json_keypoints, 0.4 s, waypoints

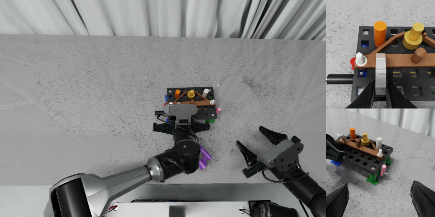R 207 -196 161, 80 46 -38, 53 -84 10, 70. L 302 2 81, 77 4 -64, 5 -100 0, 13. Camera 61 52 740, 37 0 -93, 2 -100 0
{"right": {"points": [111.2, -251.0, 206.7, 183.6, -158.2, 156.1, 231.3, -234.1, 165.2]}, "left": {"points": [210.0, -2.8, 157.0, 303.2, -14.7, 80.6, 301.6, 18.1, 80.6]}}

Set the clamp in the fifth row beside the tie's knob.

{"right": {"points": [142.0, -237.3, 206.7, 190.3, -141.7, 137.9, 240.3, -209.9, 130.6]}, "left": {"points": [191.5, 0.5, 173.1, 283.2, -16.6, 94.6, 281.3, 26.4, 94.8]}}
